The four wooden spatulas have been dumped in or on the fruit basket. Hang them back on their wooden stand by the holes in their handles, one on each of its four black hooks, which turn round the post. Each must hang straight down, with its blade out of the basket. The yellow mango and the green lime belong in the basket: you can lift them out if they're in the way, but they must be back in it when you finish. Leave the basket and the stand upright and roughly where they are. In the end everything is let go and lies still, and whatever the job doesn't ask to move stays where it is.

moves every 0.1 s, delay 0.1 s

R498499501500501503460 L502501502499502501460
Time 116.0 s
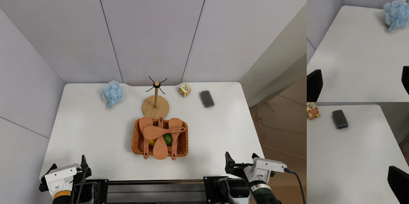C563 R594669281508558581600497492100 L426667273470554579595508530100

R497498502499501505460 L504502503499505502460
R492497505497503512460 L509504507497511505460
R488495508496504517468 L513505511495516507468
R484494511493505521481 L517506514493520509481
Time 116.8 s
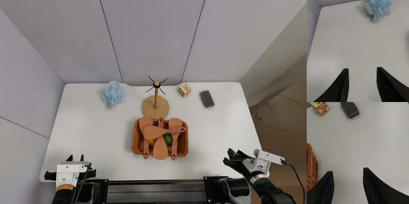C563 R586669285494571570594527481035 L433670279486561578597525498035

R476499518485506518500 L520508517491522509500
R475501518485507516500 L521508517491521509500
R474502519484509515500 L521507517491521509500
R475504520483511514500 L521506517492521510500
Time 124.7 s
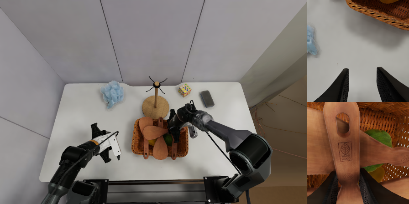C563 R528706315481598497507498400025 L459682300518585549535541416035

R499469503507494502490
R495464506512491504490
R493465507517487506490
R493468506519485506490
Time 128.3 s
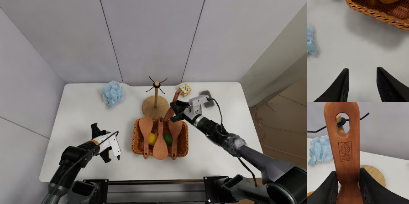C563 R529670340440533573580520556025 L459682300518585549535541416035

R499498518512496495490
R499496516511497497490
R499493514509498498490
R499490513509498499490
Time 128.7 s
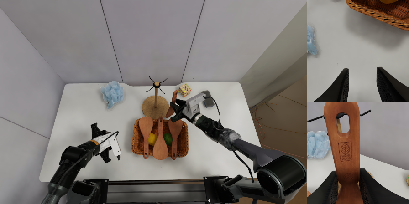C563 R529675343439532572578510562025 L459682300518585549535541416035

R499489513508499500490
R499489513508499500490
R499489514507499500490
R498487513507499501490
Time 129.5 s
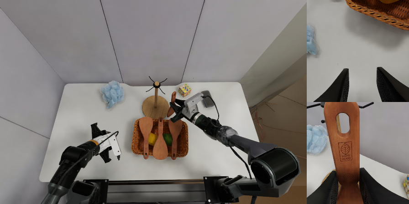C563 R529678345438532571576504565025 L459682300518585549535541416035

R498481510505501504490
R499484508504501503490
R500490505503501502490
R501494503
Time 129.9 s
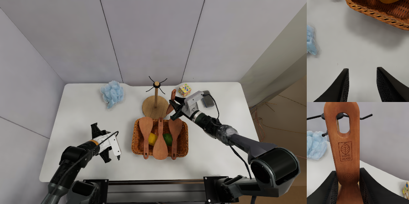C563 R529675346437529572576503565025 L459682300518585549535541416035

R501497502
R501498501
hold
hold
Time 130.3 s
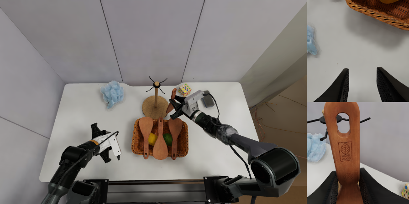C563 R529674347438528573577503564025 L459682300518585549535541416035

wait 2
R494502499501501501490
R488505497501503501490
R483509496501503501490
R482515495500503501490
R485517494
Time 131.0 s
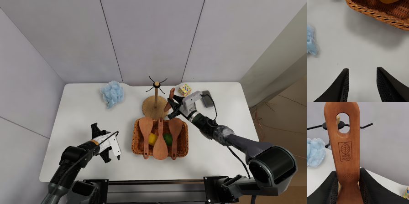C563 R525673347440524576579503561025 L459682300518585549535541416035

R489517494499502500490
R491515494
R493514494499501499490
R494515494
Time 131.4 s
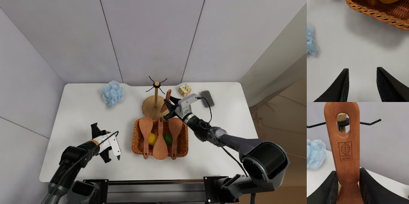C563 R522675347441522578580503559025 L459682300518585549535541416035

R496516494
R496518494
R497517494
R497514494
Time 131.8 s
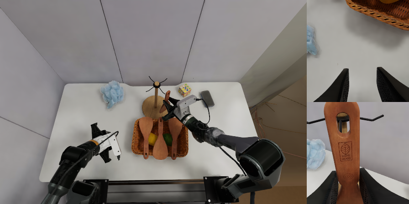C563 R521678347442522579581503559025 L459682300518585549535541416035

R498511494
R498510494
R498510494
R498510495
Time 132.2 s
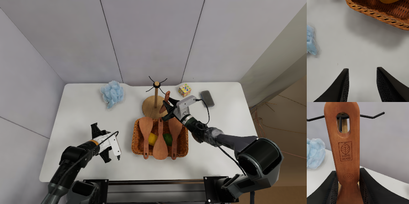C563 R521678347442522578581503559025 L459682300518585549535541416035

R498509496
R499505497
R499502498
hold
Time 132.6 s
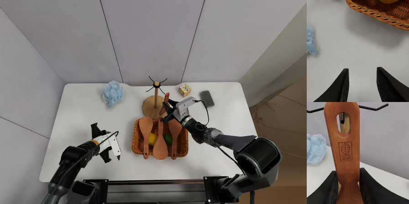C563 R521681346442524578580503559025 L459682300518585549535541416035

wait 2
R498500502
R497500504
R494501508
R492500511
R491499512500501500490
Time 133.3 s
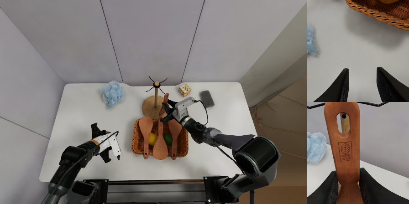C563 R520682346442525577580503560025 L459682300518585549535541416035

R493500511
R494502509499501499490
R495504509498500499490
R495505508498500498490
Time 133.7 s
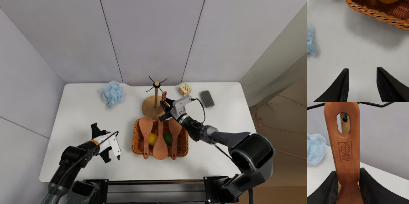C563 R518683349442525578581503559025 L459682300518585549535541416035

R496504507
R497504506
R498502505
R499501503
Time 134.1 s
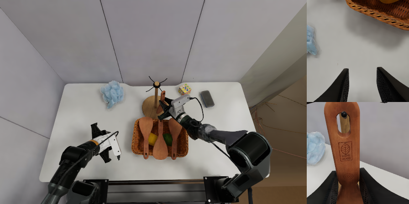C563 R517684350442526577581503559025 L459682300518585549535541416035

R500501503
R500501503
R500501502
R500501502
hold
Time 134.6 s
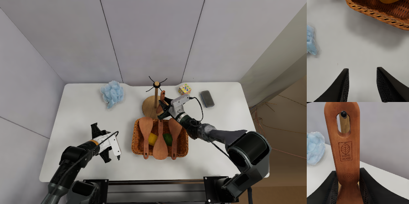C563 R517684350442526577581503559025 L459682300518585549535541416035

hold
hold
hold
R500500500499500500514 L502500499500502502500
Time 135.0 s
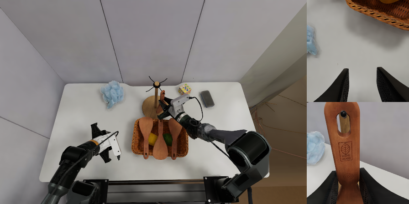C563 R516684351442527577581503559025 L459682300518585549535541416035

R500500500499500500511 L504501499500505503500
R502498496500500500508 L508502498500511506500
R505496493 L511504497499516508500
R513493484500500499500 L514504497500521511500
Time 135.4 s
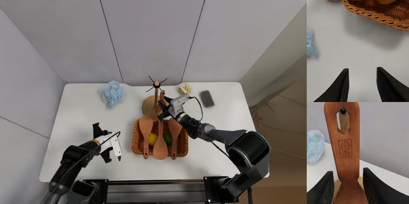C563 R517685350443528577581503559034 L462683299519586547527541413035

R520490475499500496500 L514505496500523512500
R527491470498499490500 L514506495500523513500
R532496468497499484500 L513506495500523513500
R525500477498499487500 L508505496500516510500
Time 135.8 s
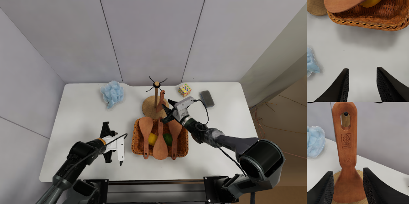C563 R524681342445534576580497560034 L467684299520588542500543410035

R526503477497498485500 L508505496500516510500
R530503475496498483500 L509506495500517511500
R526503478497498485500 L508504496500515509500
R528504475497497483500 L508504496500516509500
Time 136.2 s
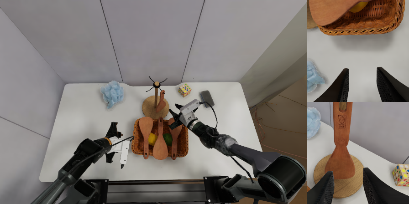C563 R532681336449545574577486562034 L470686298519590539481542411035

R531504472496497482500 L509504496500517510500
R528504475497497484500 L508504495500516509500
R529505473496497484500 L507504496501516510500
R532505471495497483500 L508505496501517510500
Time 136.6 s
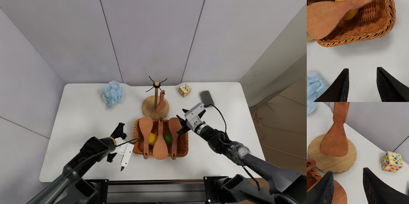C563 R541682329455555571571474565034 L474687297518592536464540416035

R529505474495497484500 L507504496501516509500
R531506472495496484500 L508504496501516509500
R533506471494496483500 L508504496501517510500
R531506472495496484500 L507504496501516510500
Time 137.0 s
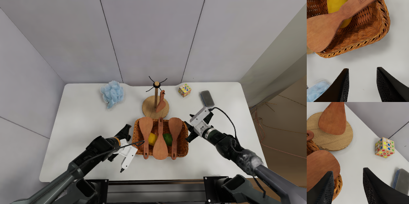C563 R549682322462564567564465569034 L477688296517592534450538423035

R532506471493497485500 L507505496501516510500
R533506469492497485500 L508505496502517510500
R531506471492497485500 L507504496502516509500
R532505470491497486500 L508504496502517510500
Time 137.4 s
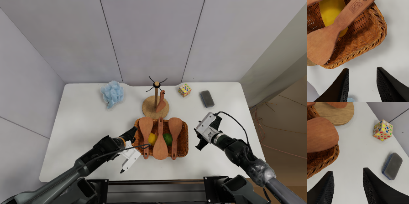C563 R561683312473575560553459575034 L480689296515593532433534434035

R533503470490497486500 L510504496502519511500
R526501477492497488500 L507504497502516509500
R519500481493498492500 L508504497502518510500
R515499485495500494500 L510505496503520511500
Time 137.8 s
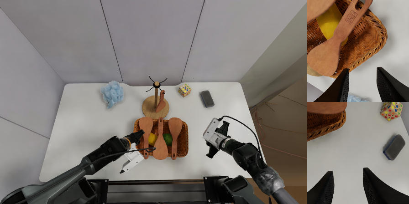C563 R569684305482583553545459580034 L484690295513594532421529446035

R510498490497500497500 L513505496503523513500
R505498495 L513506496504523513500
R503498499 L513506496504523513500
R501498500 L511505496504521512500
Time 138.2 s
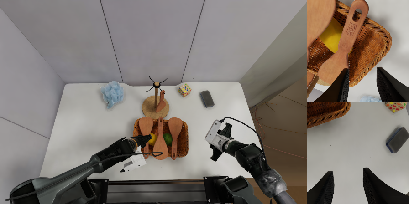C563 R572684302485586549542461582034 L489692294511594531408522467035

R500498499 L508504497503517510500
R500498499 L506503498503514509500
L504502498503513508500
L504502498503512508500
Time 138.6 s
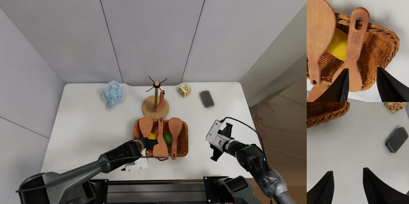C563 R573684302485586550543460581034 L493693294509594532402515484035

L503502498502512508500
L503502498502511507500
L502502499502510507500
L500501499502507505500
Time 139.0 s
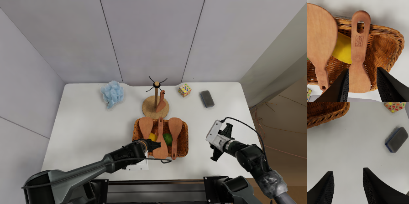C563 R573684302485585550543461581034 L496694293508594533401510497035

L498501499502504504500
L497500499501503503500
L496500500501502503500
L496500500501502503500
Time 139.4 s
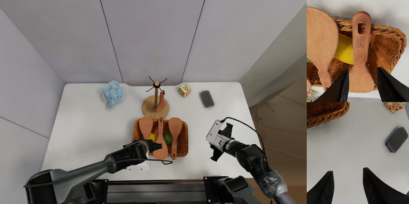C563 R573684302485585550543461581034 L496694293508594533400509499035

L496500500501501503500
L497500499501501503500
L498500499
hold
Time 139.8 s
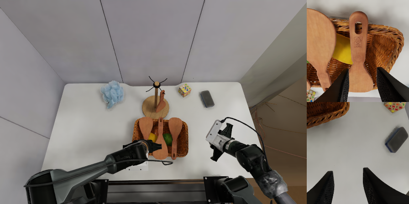C563 R573684302485585550543461581034 L495694293506594534400506501035

hold
hold
hold
L501507503498500501500
L503513506497500503500
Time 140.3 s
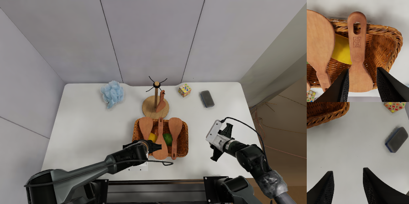C563 R573684302485585550543461581034 L495694293505594534400505501035

L505520509496500504500
L505521510495499504500
L505520509495499503500
L506516507496499501500
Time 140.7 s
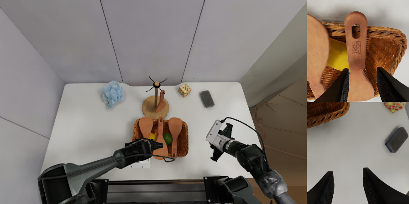C563 R573684302485585550543461581034 L496701296498595530400497501035

L505513505
L504511504
L504510504
L503510504
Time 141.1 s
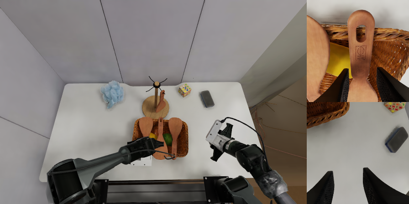C563 R573684302485585550543461581034 L497705298497596528400497501035

L501508503
L500508502
L499509502
L498508501
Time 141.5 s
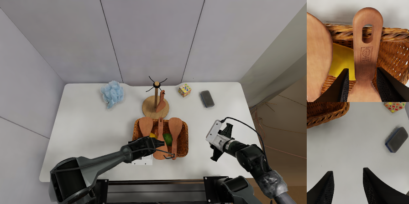C563 R573684302485585550543461581034 L498707298498596528400498501035

L498506500
L498504500
L498503500
L498503500
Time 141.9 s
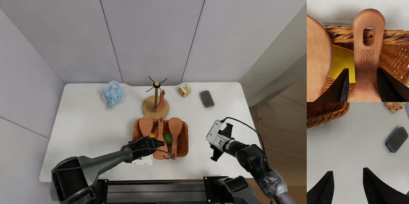C563 R573684302485585550543461581034 L498707298498596528400498501035

L498503500
L498503500
hold
hold
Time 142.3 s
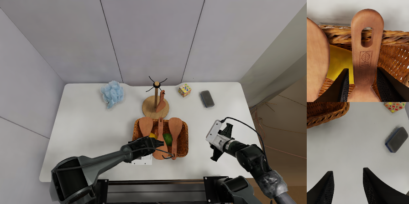C563 R573684302485585550543461581034 L497708299498596528400498500035

hold
hold
L500500500500500500466
L500500500500500500466
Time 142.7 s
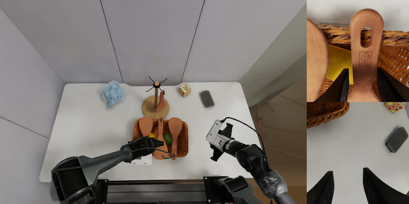C563 R573684302485585550543461581034 L497708299498596528400498500030

L500500500500500500477
L500500500500500500477
L500500500500500500477
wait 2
L500496500
L500492500
L500483500
L501474501501499498490
L501470504504495493490
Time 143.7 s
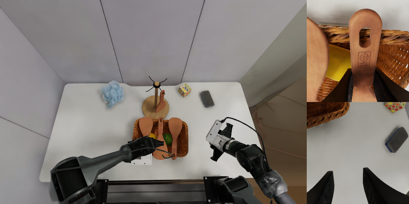C563 R573684302485585550543461581034 L497706299498596528400498500025

L501472506507491489490
L500477508509488486490
L499481510510486484490
L500482513511486482490
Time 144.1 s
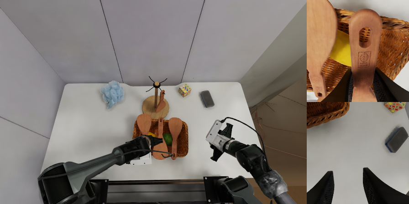C563 R573684302485585550543461581034 L496699300506594535401511489025

L501482515511485481490
L501482516509485480490
L501482516508485479490
L501483516507485479490
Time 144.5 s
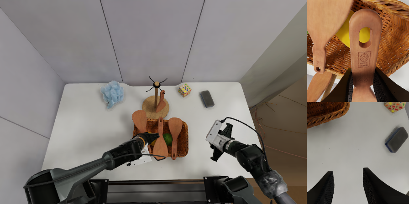C563 R573684302485585550543461581034 L496695304517587546409532474025

L502483516507485479490
L502483517506486478490
L501482518505486478490
L501482518503486478490
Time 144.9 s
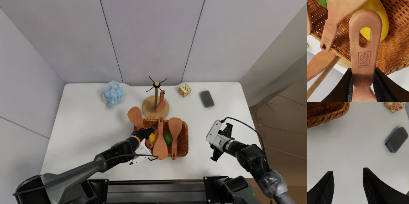C563 R573684302485585550543461581034 L495693308525580554421549463025

L501483518502486478490
L501483519501487477490
L502483519501487477490
L502483519500487477490
